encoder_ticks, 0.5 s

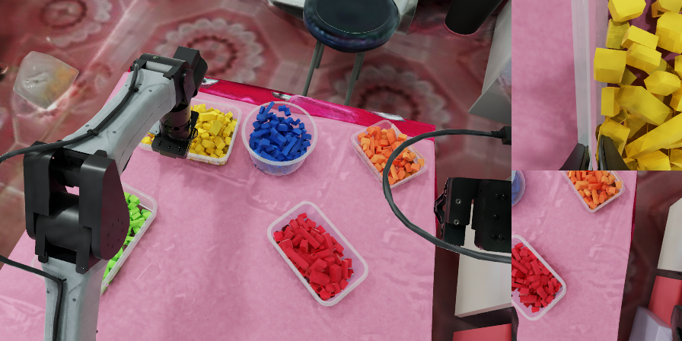R joints -12 78 98 -85 -5 -11, 276 -273 311, 45 -1 -89, 0 -100 0, 98. L joints -9 139 121 -71 -10 -93, 470 182 38, 3 17 -99, 99 -12 1, 8. Camera 104 -23 702, 45 4 -89, 10 -100 0
1911,2931,3168,1086,1988,1923,98,1945,3634,3421,1238,1936,995,8

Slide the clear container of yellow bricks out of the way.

1911,2931,3168,1086,1988,1923,98,1984,3525,3250,1334,1957,1146,0
